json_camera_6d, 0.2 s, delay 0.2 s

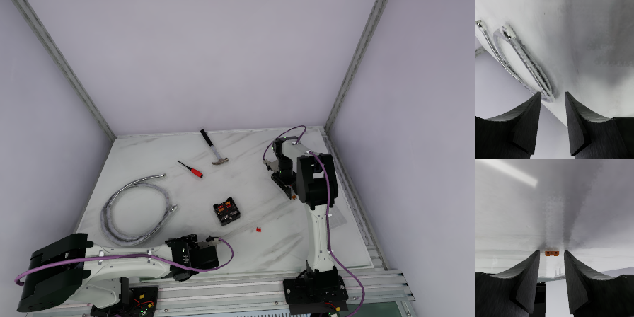R 233 151 936, 16 76 63, 83 -44 33, 35. L -227 303 762, -23 -3 97, 15 99 6, 35. Camera 842, -1 -62 -78
{"right": {"position": [0.233, 0.151, 0.936], "rotation": [-0.527, -0.476, 0.704, 0.835, -0.443, 0.326], "gripper": 0.035}, "left": {"position": [-0.227, 0.303, 0.762], "rotation": [0.962, -0.156, 0.224, 0.145, 0.987, 0.065], "gripper": 0.035}}

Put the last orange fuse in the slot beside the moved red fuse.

{"right": {"position": [0.234, 0.152, 0.935], "rotation": [-0.527, -0.468, 0.709, 0.834, -0.443, 0.328], "gripper": 0.030}, "left": {"position": [-0.227, 0.303, 0.763], "rotation": [0.961, -0.158, 0.225, 0.147, 0.987, 0.066], "gripper": 0.035}}
